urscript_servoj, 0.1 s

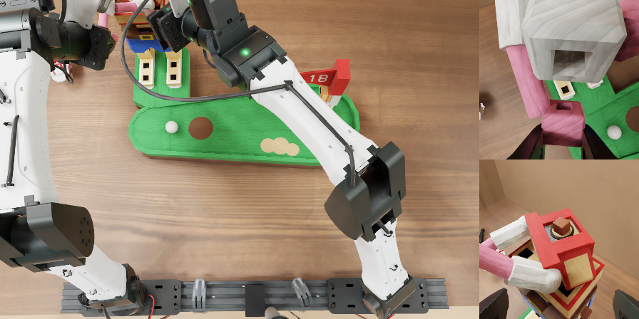R joints 38 125 121 -18 -5 -1, 499 158 300, 67 63 -38, 68 -73 -3, 70. L joints 7 105 111 -68 15 25, 442 267 267, 50 -20 -84, -36 -93 1, 25. Camera 32 22 907, 28 1 -96, -1 -100 -1
servoj([0.6673, 2.1868, 2.1149, -0.3218, -0.0814, -0.0179]) # right
rq_move(75) # right
servoj([0.1234, 1.8257, 1.9418, -1.1787, 0.2620, 0.4402]) # left
rq_move(190) # left

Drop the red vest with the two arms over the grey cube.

rq_move(74) # right
servoj([0.1232, 1.8338, 1.9646, -1.1826, 0.2550, 0.4395]) # left
rq_move(223) # left
